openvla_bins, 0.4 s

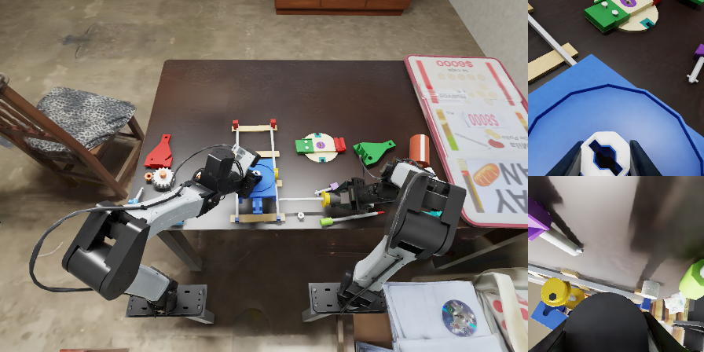R 224 72 868, -73 18 65, 4 97 -23, 40. L -27 0 846, 59 -17 79, 75 47 -46, 28. Camera 843, 2 -51 -86

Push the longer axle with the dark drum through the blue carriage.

128 128 128 128 128 128 0 128 129 129 128 128 128 0
